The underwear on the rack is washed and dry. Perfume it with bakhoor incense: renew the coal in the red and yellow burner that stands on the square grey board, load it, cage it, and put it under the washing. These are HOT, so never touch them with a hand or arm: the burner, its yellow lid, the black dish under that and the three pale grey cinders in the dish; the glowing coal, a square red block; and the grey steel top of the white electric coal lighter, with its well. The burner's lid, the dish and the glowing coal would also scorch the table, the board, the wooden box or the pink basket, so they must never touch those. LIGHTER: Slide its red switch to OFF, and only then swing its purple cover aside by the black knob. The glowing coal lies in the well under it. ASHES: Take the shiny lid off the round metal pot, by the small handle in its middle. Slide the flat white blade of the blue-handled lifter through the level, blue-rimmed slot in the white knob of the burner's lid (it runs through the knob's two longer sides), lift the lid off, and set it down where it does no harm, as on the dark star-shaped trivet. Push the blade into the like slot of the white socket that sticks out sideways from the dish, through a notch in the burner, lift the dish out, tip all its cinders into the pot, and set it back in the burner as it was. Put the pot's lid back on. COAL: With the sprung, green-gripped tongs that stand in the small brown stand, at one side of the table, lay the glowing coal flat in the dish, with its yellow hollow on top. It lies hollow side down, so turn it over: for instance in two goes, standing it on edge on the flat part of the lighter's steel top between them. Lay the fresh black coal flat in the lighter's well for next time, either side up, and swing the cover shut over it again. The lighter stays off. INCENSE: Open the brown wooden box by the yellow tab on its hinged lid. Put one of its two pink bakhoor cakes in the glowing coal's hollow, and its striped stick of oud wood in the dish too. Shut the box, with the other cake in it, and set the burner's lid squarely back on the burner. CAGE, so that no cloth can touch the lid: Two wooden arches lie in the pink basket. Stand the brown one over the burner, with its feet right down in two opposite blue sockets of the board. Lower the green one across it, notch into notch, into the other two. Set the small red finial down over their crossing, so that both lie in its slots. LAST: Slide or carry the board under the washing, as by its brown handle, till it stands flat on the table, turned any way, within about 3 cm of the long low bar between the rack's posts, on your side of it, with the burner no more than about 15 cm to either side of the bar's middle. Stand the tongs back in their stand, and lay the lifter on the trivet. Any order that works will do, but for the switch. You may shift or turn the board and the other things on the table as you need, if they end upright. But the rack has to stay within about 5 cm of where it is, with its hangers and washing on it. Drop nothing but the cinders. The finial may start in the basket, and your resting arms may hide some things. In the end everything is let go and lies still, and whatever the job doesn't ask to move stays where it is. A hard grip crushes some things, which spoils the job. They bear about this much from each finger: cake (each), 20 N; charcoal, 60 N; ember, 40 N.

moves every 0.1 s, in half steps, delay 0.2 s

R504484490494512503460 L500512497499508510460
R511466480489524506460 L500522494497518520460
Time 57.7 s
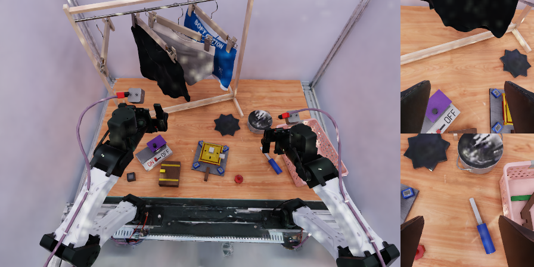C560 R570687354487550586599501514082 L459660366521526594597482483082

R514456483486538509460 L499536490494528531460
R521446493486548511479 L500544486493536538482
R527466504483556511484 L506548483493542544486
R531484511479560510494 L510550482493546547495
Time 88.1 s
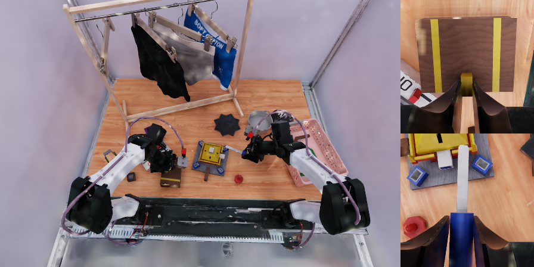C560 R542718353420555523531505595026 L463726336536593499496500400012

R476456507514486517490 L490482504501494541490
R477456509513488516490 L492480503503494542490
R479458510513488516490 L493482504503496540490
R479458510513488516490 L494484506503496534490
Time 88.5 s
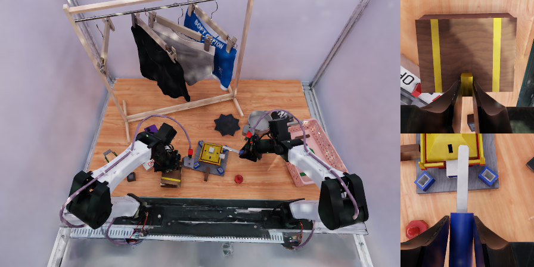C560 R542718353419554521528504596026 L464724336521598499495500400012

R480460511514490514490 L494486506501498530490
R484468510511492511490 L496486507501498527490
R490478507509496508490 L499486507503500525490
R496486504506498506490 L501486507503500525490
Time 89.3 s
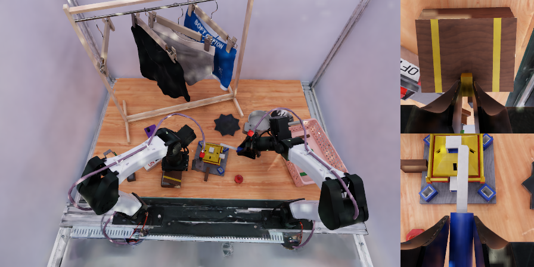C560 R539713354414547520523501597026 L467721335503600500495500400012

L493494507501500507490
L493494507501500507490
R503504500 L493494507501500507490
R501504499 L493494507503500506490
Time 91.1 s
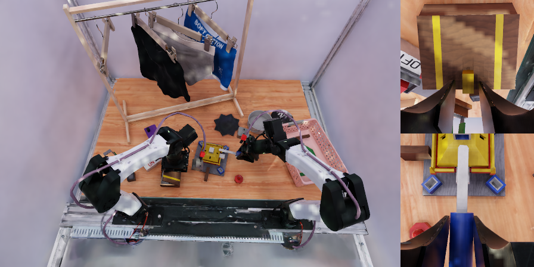C560 R538718350422560517521500598026 L466720336499600501495501400028

R480510511497500492490 L504458499
R484506510 L501442499497500492500
R490504513 L497440494497500486500
R496502513 L489458489494502475500
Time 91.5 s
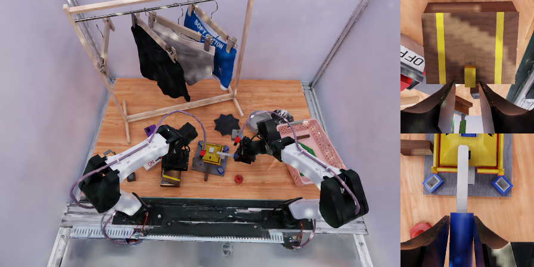C560 R535720350424564514519500598026 L467714338501600503495503400028

R497502511 L484470487491502463500
R497502511 L486484489493504453500
R497502511 L493494487491506449500
R497500511 L499510484490508448500
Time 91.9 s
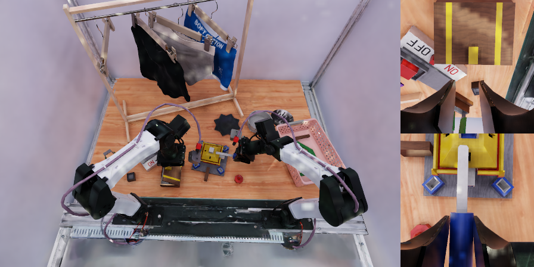C560 R535720350425564515520501598026 L464708338515599504498504400028

R499500507 L504516487490510445500
R499498504 L508524491491512443500
L514522494496512442500
L520518497500514452500
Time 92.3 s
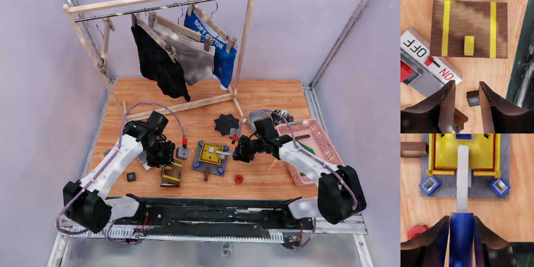C560 R535720351425565515520500598026 L459709336538592500501499400028

L524516499501514456500
L525516500503512460500
L520520500501510462500
L514520500501506462500
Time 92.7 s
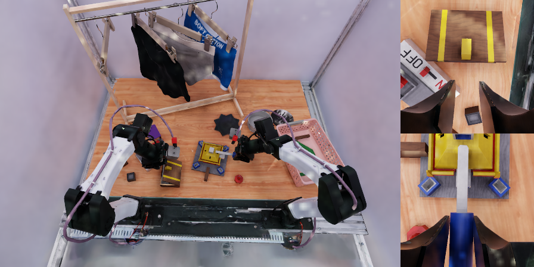C560 R535720351425565515520500598026 L459711336553585498498498400028

L516514501501506470500
L517512500501506476500
L520508500500506483500
L518510499497504486500
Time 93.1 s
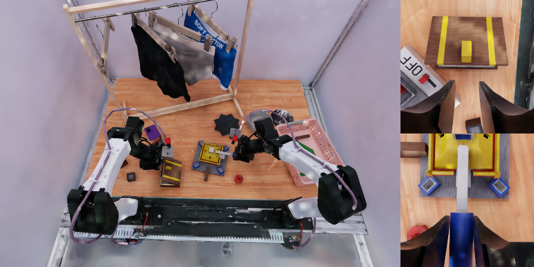C560 R535720351425565515520500598026 L459712336560580498497500400028

L514510497497502489500
L514510497497502489500
L511510497497502492500
L508506500499500493500
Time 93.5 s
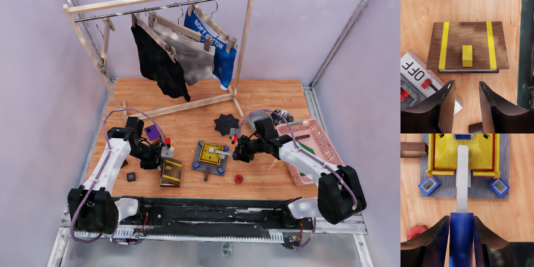C560 R535720351425565515520500598026 L460713336563577497495500400028

L504502501
hold
hold
hold
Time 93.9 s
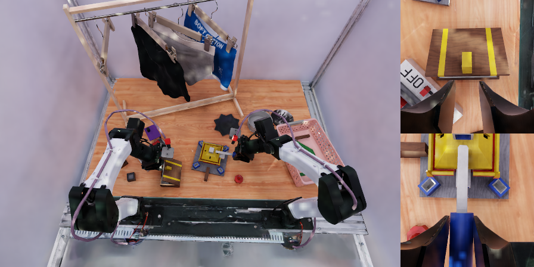C560 R535720351425565515520500598026 L462714336565576497495500400028

hold
R497500500
R493500501501502501490
R492498503
R490500501
R492502503
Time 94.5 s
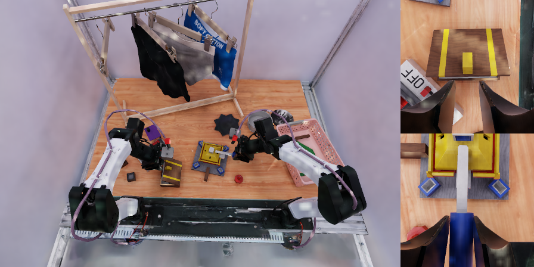C560 R534720351425564516520500598026 L462714336566575497495500400028

R492504503
R493504504
R493504504
R489502506
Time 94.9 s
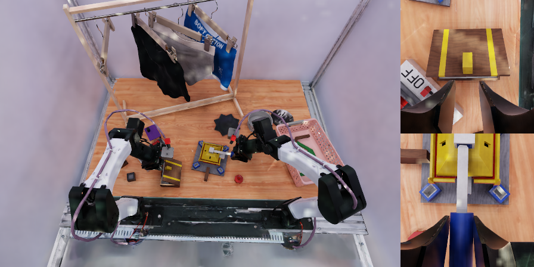C560 R532720351424564515520500598026 L462714336566575497495500400028

R486500506
R489500506
R493500504
R499502504
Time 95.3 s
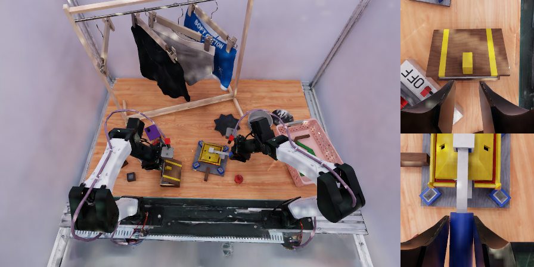C560 R530720352425564516520500598026 L462714336566575497495500400028

R500502503
R501502504
hold
hold
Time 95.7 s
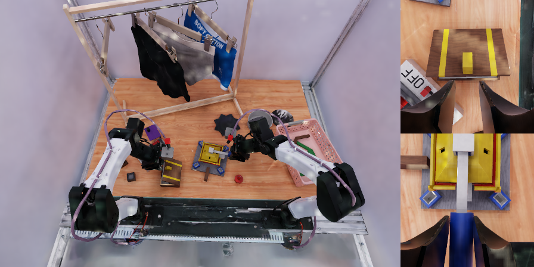C560 R530720352425564516521500598026 L462714336566575497495500400028

hold
hold
hold
R497500503
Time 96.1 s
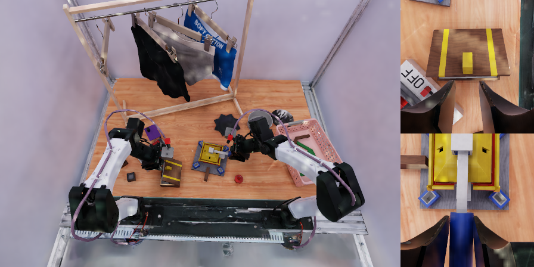C560 R530720352425564516521500598026 L462714336566575497495500400028

R493500504
R486500506
R482498507
R480498506
R480498506
R484498504
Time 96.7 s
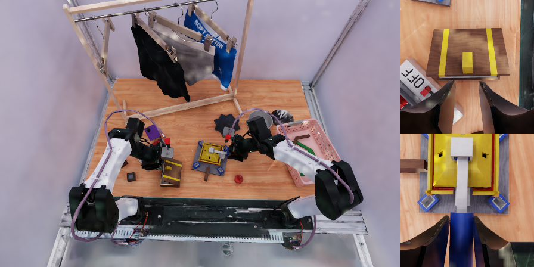C560 R528720353425564516521500598026 L461714336565576497495500400028

R484500504
R484500504
R484500501
R490498501
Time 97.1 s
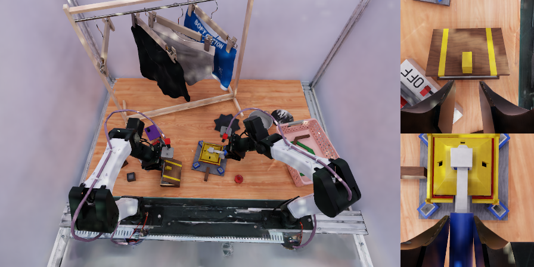C560 R525720353425564516521500598026 L461714336565576497495500400028

R496498501
hold
hold
hold
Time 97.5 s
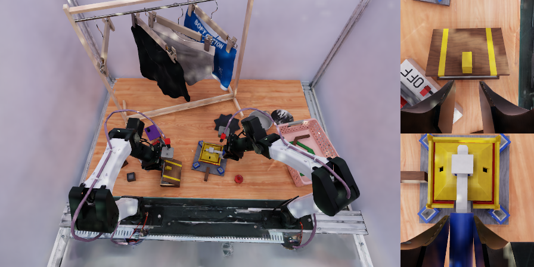C560 R524720354425564516521500598026 L461714336565576497495500400028

hold
R500478500 L506504503
R500456500 L513510507501498501500
R503436503 L518514507
R507424501497504500490 L521520507
R517416508497516500490 L521518507
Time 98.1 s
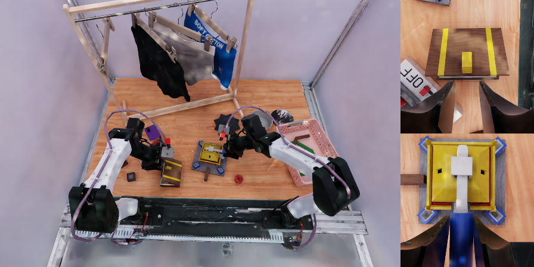C560 R523715356425564517521499598026 L462715336565576496495499400028

R525412514497526500490 L518518510
R530418518497530500490 L517514511
R537424534497540500490 L518516507
R544434547497548500490 L520518503503500497500
